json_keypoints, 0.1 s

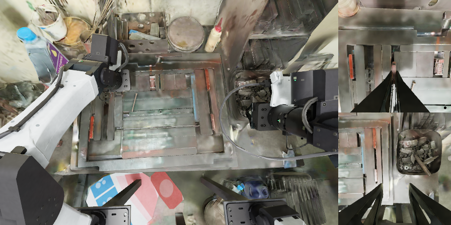R 307 -237 158, 40 0 -92, 1 -100 0, 54. L 459 189 56, 36 1 -93, 3 -100 0, 8. Camera 194 29 605, 26 -2 -97, -4 -100 1
{"right": {"points": [259.1, -236.9, 268.3, 306.8, -199.5, 158.3, 307.6, -273.9, 158.4]}, "left": {"points": [415.8, 188.4, 168.5, 459.0, 175.2, 56.5, 458.3, 202.9, 56.4]}}

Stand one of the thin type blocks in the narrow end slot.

{"right": {"points": [259.1, -236.9, 268.3, 306.8, -199.1, 158.3, 307.6, -274.3, 158.4]}, "left": {"points": [417.5, 191.7, 160.0, 460.3, 182.1, 47.9, 459.8, 202.1, 47.7]}}
